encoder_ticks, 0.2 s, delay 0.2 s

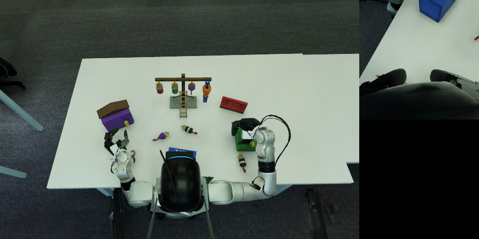R joints -8 -73 -23 -11 1 5 65, 238 -246 149, -28 45 -85, 89 45 -6, 33, tips -29 66 129, -30 106 124, -56 44 53. L joints 1 12 32 -45 -37 64 46, 291 271 127, 93 -32 17, 33 94 -6, 33, tips 24 63 122, 30 108 124, 53 41 49. Camera -126 -10 995, 48 1 -88, 0 -100 -2
1961,1223,1791,1927,2063,2099,2790,33,-29,66,129,-30,106,124,-56,44,53,2063,2186,2407,1532,1622,2772,2571,33,24,63,122,30,108,124,53,41,49

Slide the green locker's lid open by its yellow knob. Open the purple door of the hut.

2051,1244,1687,2039,1963,2037,2742,39,-29,66,129,-29,105,124,-56,44,53,1997,2136,2287,1608,1741,2799,2737,30,24,62,122,30,109,125,53,41,49
